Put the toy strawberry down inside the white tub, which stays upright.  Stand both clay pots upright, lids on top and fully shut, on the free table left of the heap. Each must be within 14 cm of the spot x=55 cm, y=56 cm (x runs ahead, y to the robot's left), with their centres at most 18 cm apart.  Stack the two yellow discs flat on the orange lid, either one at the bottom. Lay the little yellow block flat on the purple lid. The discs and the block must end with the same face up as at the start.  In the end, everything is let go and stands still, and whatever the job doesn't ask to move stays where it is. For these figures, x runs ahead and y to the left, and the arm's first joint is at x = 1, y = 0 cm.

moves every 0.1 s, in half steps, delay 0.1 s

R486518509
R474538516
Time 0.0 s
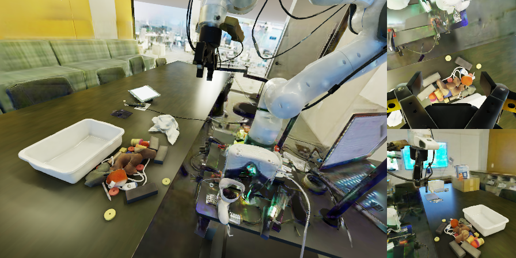C531 R514538394502595468549528583088e627469383

R456558526
R447574533
R444578536
R441580538500498500474
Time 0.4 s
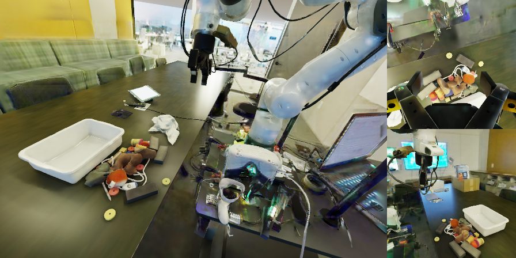C531 R507547397502595468549527583088e620465385

R441578541500496503474
R441578541501496504477
R453560534500496503487
R453560531501496504500
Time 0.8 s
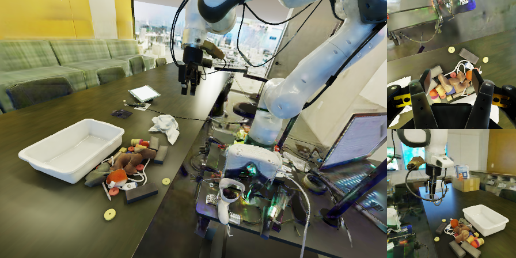C531 R499558402501595469549526583062e609461388

R449562532499496506500
R441566535501496507500
R450554531499496506500
R447558530499496506500
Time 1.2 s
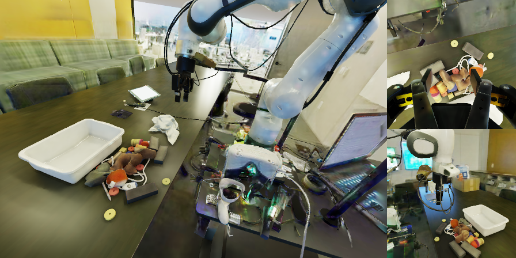C531 R493568406500596471547526584062e599459391

R441558533501496507500
R433562535501494507500
R442552530499496506500
R440556531499496506500
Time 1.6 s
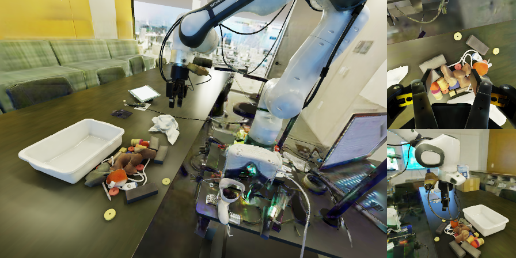C531 R488576410498596472545526585062e590458394

R436560532501494507500
R442552530502494509500
R443550528502494509500
R446548526502494509500
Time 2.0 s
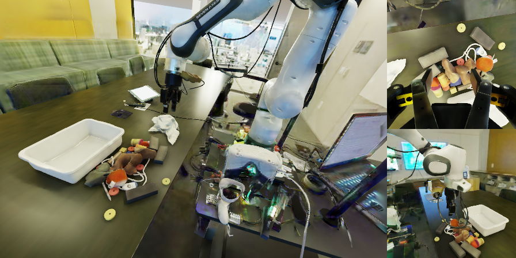C531 R481584414497596473543525587062e579458397

R446546526503494510500
R446546526505494512500
R448546527505492512500
R449546526505492512500
